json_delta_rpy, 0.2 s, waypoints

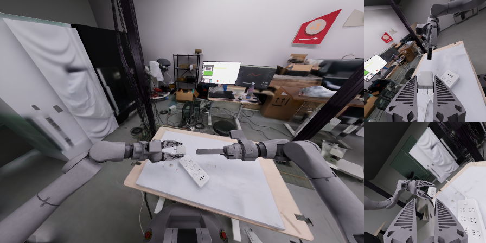R 367 -63 260, 11 97 -20, 64 -22 -73, 62. L 403 34 224, 36 -83 -42, -85 -10 -52, 54. Base. Camera 48 24 673, 81 0 -59, 0 -100 0

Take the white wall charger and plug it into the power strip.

{"right": {"position": {"x": -3.2, "y": 5.8, "z": -4.5}, "rotation": {"roll": 4.8, "pitch": 4.3, "yaw": 0.2}, "grip": 0.47}, "left": {"position": {"x": -33.2, "y": -10.9, "z": 23.6}, "rotation": {"roll": 1.4, "pitch": -4.4, "yaw": -7.2}, "grip": 0.40}, "base": {"forward": -0.2, "left": 0.1, "turn_left": 0.0}}
